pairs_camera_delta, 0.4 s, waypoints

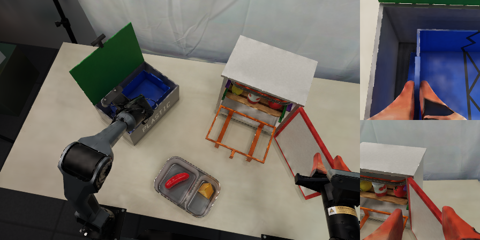R 362 98 633, 19 -72 67, 98 16 -10, 40. L -218 -27 961, -45 2 89, 63 -70 33, 5. Camera 970, 0 -43 -90

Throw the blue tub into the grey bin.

R: position x=+0 y=+0 z=+0 grip=+1 | L: position x=-2 y=+4 z=+10 rotation rx=+0.4 ry=-0.2 rz=-0.1 grip=-5
